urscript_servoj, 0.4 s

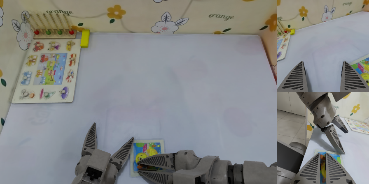R joints -27 -69 -76 -109 24 6 42, 246 -15 24, 1 79 -62, 95 18 24, 15. L joints 96 7 25 -141 6 63 15, 328 93 28, 81 -5 -59, -19 -97 -17, 119. Base. Camera 227 -5 591, 42 6 -91, 13 -99 0
servoj([-0.4696, -1.2000, -1.3272, -1.9087, 0.4187, 0.1055, 0.7264]) # right
rq_move(222) # right
servoj([1.6674, 0.1183, 0.4351, -2.4610, 0.1044, 1.0963, 0.2590]) # left
rq_move(2) # left
set_base([0.000, 0.000, 0.0000])

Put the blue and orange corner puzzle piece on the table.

servoj([-0.4576, -1.1736, -1.3227, -1.8692, 0.4163, 0.1063, 0.7385]) # right
rq_move(226) # right
servoj([1.6627, 0.1172, 0.4361, -2.4574, 0.1049, 1.1162, 0.2577]) # left
set_base([0.000, 0.000, 0.0006])
